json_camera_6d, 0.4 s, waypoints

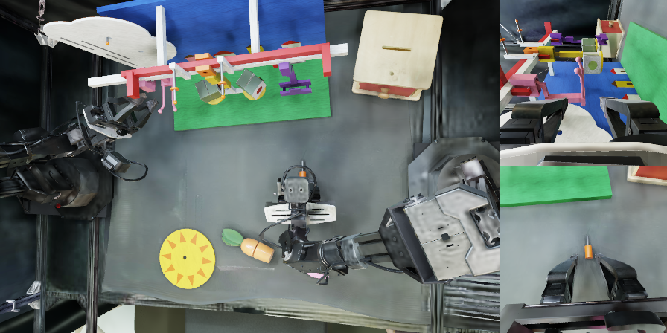R 119 40 845, 14 -64 75, 98 -4 -21, 34. L -220 -142 771, 90 -39 -19, 23 7 97, 40. Camera 875, -23 -5 -97
{"right": {"position": [0.119, 0.040, 0.845], "rotation": [-0.165, -0.764, -0.623, 0.976, -0.038, -0.212], "gripper": 0.034}, "left": {"position": [-0.220, -0.142, 0.771], "rotation": [0.368, 0.918, -0.150, 0.230, 0.066, 0.971], "gripper": 0.040}}

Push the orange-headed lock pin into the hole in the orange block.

{"right": {"position": [0.125, 0.032, 0.853], "rotation": [-0.177, -0.760, -0.626, 0.972, -0.034, -0.234], "gripper": 0.034}, "left": {"position": [-0.220, -0.142, 0.771], "rotation": [0.368, 0.918, -0.149, 0.231, 0.065, 0.971], "gripper": 0.040}}
